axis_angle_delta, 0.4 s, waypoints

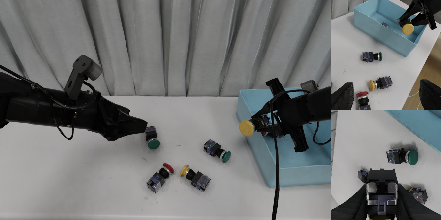R 399 -234 179, 46 46 -76, -69 -35 -64, 26. L 328 57 260, 33 -80 -50, -81 -52 29, 69. Camera -2 -7 569, 75 0 -66, -1 -100 -1

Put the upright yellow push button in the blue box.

right position: 3.0 -10.1 -1.7; rotation: -0.84 -0.15 0.52 33.4; gripper: 1.4
left position: 0.0 0.0 0.0; rotation: -0.05 0.97 0.23 0.1; gripper: 7.0
